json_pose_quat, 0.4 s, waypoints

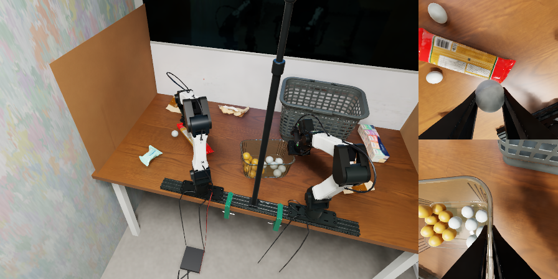R 279 -135 122, 46 26 -85, 28 -95 -13, 7. L 290 364 140, 21 -18 -96, -48 -88 5, 34. Camera -691 41 1022, 71 18 -68, 25 -97 0
{"right": {"position": [0.279, -0.135, 0.122], "rotation": [0.103, -0.953, -0.122, -0.257], "gripper": 0.007}, "left": {"position": [0.290, 0.364, 0.140], "rotation": [0.060, 0.960, -0.241, 0.126], "gripper": 0.034}}

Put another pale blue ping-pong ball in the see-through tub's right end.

{"right": {"position": [0.281, -0.138, 0.119], "rotation": [0.098, -0.954, -0.117, -0.258], "gripper": 0.000}, "left": {"position": [0.261, 0.207, 0.166], "rotation": [0.156, 0.929, -0.288, 0.172], "gripper": 0.027}}
